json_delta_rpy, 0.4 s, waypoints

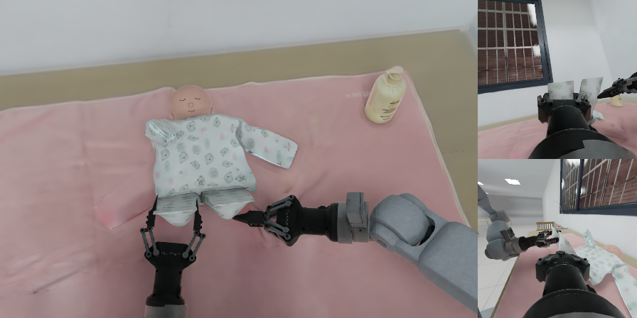R 422 -35 176, 25 94 -24, 97 -25 0, 0. L 458 74 201, 95 -18 24, -15 -98 -15, 73. Camera 90 -2 1002, 49 -5 -87, -11 -99 0

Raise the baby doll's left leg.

{"right": {"position": {"x": 0.0, "y": -0.2, "z": 0.2}, "rotation": {"roll": 0.1, "pitch": -0.1, "yaw": 0.0}}, "left": {"position": {"x": -0.1, "y": -0.1, "z": 0.2}, "rotation": {"roll": 0.0, "pitch": 0.0, "yaw": -0.1}, "grip": 0.91}}
